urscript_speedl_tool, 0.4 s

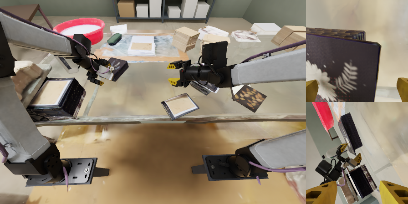R 84 311 385, -76 42 49, 19 87 -45, 48. L -286 413 494, 18 88 44, -36 48 -80, 90. Camera 461, 1 81 58, 100 -1 0

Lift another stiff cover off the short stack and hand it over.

speedl(in_tool([0.000, 0.000, 0.000, 0.00, 0.00, 0.00]), a=5) # right
rq_move(124) # right
speedl(in_tool([0.000, 0.068, -0.034, 0.01, 0.00, 0.00]), a=5) # left
rq_move(11) # left
